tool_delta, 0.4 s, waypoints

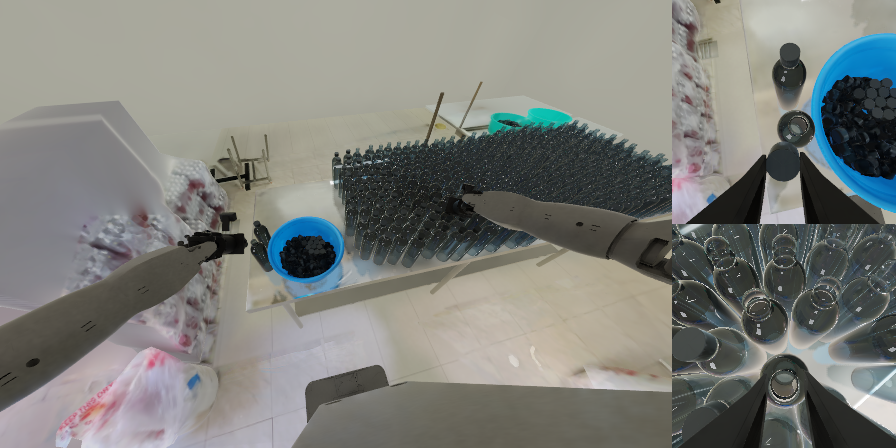R 534 635 600, 24 79 56, 91 1 -41, 32. L -356 579 388, -2 80 60, 100 1 2, 27. Base. Head -11 50. Camera 853, -1 77 63, 100 1 0

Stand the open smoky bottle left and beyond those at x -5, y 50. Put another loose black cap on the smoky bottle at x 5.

R509500492500500499480 L500500500500500500488 B500500500
